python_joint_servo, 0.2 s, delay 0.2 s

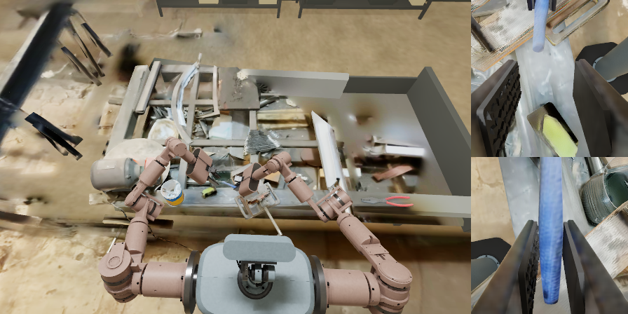R joints -37 100 49 -57 45 81 -37, 490 68 114, 10 48 -87, 98 -20 0, 14. L joints 22 79 -40 -62 -83 91 57, 503 172 165, -10 -55 -83, -99 17 1, 33. Camera -89 38 1318, 54 3 -84, 4 -100 -1
right.servo_j([-0.641, 1.744, 0.857, -0.992, 0.783, 1.409, -0.649])
right.gripper.move(0.014)
left.servo_j([0.380, 1.376, -0.689, -1.090, -1.447, 1.583, 0.988])
left.gripper.move(0.033)

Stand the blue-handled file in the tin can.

right.servo_j([-0.642, 1.762, 0.861, -0.958, 0.786, 1.385, -0.680])
right.gripper.move(0.000)
left.servo_j([0.380, 1.385, -0.688, -1.084, -1.445, 1.578, 0.992])
left.gripper.move(0.032)
